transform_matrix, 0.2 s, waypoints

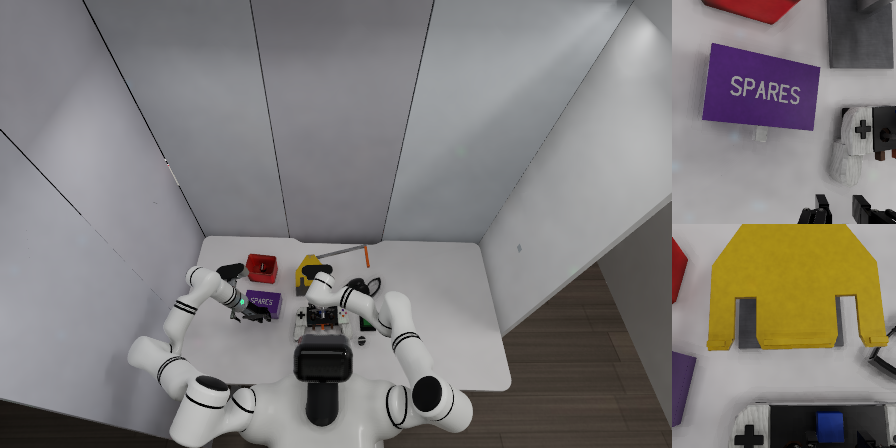R 376 8 85, 17 1 -98, 4 -100 0, 37. L 318 202 154, 0 -37 -93, -1 -93 37, 24. Camera -121 -16 1337, 57 -2 -82, -1 -100 1
right matrix: 0.984 0.045 0.173 0.376 0.045 -0.999 0.006 0.008 0.173 0.002 -0.985 0.085; gripper: 0.037
left matrix: 1.000 -0.011 0.001 0.318 -0.009 -0.928 -0.373 0.202 0.005 0.373 -0.928 0.154; gripper: 0.024

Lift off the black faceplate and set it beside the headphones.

right matrix: 0.983 0.047 0.178 0.383 0.046 -0.999 0.011 0.010 0.178 -0.003 -0.984 0.082; gripper: 0.036
left matrix: 1.000 -0.009 0.002 0.318 -0.008 -0.929 -0.371 0.202 0.005 0.371 -0.929 0.154; gripper: 0.023
